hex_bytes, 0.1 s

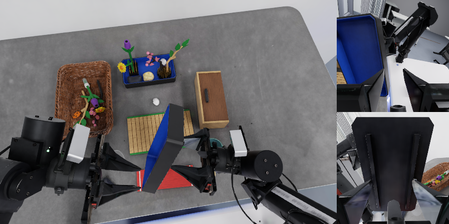R 19 492 88, -98 -16 13, 4 47 88, 72. L -64 436 29, 94 34 -7, 5 -35 -94, 36. Camera 743, 0 93 36, 100 0 0

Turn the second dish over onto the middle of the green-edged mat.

7FF7D881684E7F67BEA3A8008008008008008009B3
